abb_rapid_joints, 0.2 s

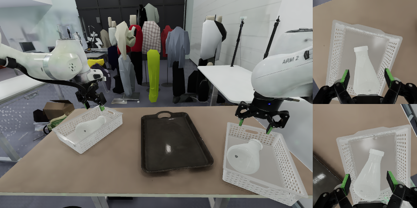R joints -6 -26 10 -149 3 132 32, 430 -394 135, 16 -4 -99, -50 -87 -5, 82. L joints -14 7 5 -113 0 129 7, 611 313 131, 14 -3 -99, -26 -97 -1, 81. Camera -7 -37 487, 88 4 -47, 2 -100 -4
T_ROB_R: MoveAbsJ [-6.5,-26.4,10.0,-149.0,3.3,131.6,31.9], vmax, fine, tool0;
T_ROB_R: g_MoveTo 82.0;
T_ROB_L: MoveAbsJ [-14.1,6.8,5.3,-113.1,-0.4,128.8,7.4], vmax, fine, tool0;
T_ROB_L: g_MoveTo 81.5;

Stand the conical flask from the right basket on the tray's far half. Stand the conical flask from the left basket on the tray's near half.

T_ROB_R: MoveAbsJ [-8.0,-24.8,10.3,-147.0,3.7,128.9,35.9], vmax, fine, tool0;
T_ROB_L: MoveAbsJ [-13.9,9.4,5.6,-108.9,-0.6,124.8,6.1], vmax, fine, tool0;
